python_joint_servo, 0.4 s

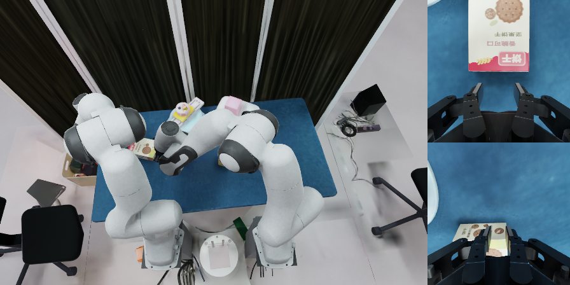R joints 35 30 19 -122 -7 170 119, 368 289 73, 10 34 -93, -95 30 1, 22. L joints 8 22 22 -124 -24 132 108, 458 487 73, -7 -23 -97, -97 26 1, 45. Camera -178 -5 1219, 47 1 -88, -2 -100 -2
right.servo_j([0.612, 0.527, 0.328, -2.127, -0.117, 2.969, 2.072])
right.gripper.move(0.022)
left.servo_j([0.141, 0.387, 0.389, -2.166, -0.422, 2.299, 1.885])
left.gripper.move(0.045)

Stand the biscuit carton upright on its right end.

right.servo_j([0.641, 0.592, 0.294, -2.102, -0.135, 3.011, 2.079])
left.servo_j([0.152, 0.454, 0.358, -2.176, -0.478, 2.370, 1.924])
